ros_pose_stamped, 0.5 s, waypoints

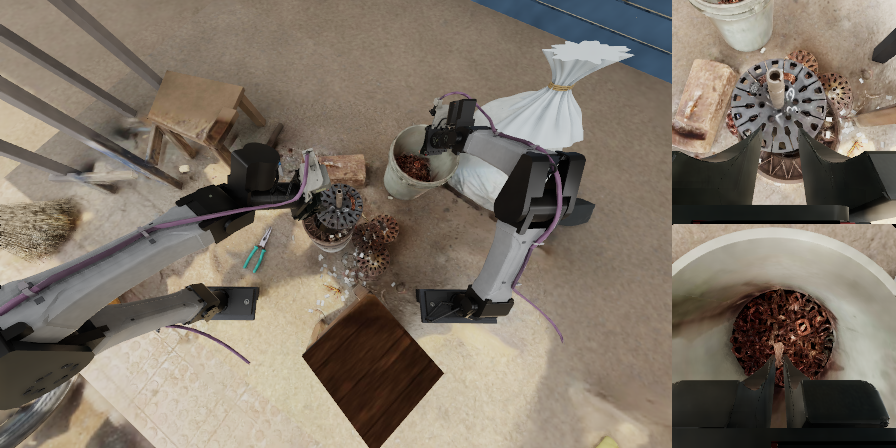R 565 -331 221, 58 11 -81, 15 -99 -3, 8. L 274 52 412, 24 -81 -53, -96 -29 0, 37. Camera 97 12 884, 24 0 -97, 1 -100 0
right_pose: {position: {x: 0.5655, y: -0.3309, z: 0.2212}, orientation: {x: -0.948, y: -0.066, z: -0.308, w: 0.038}}
right_gripper: {position: 0.0083}
left_pose: {position: {x: 0.2737, y: 0.0521, z: 0.4125}, orientation: {x: 0.702, y: -0.520, z: 0.389, w: 0.291}}
left_gripper: {position: 0.0368}

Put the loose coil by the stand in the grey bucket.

right_pose: {position: {x: 0.5515, y: -0.3378, z: 0.1190}, orientation: {x: -0.956, y: -0.069, z: -0.283, w: 0.022}}
right_gripper: {position: 0.0000}
left_pose: {position: {x: 0.2770, y: 0.0519, z: 0.4141}, orientation: {x: 0.707, y: -0.514, z: 0.393, w: 0.285}}
left_gripper: {position: 0.0369}
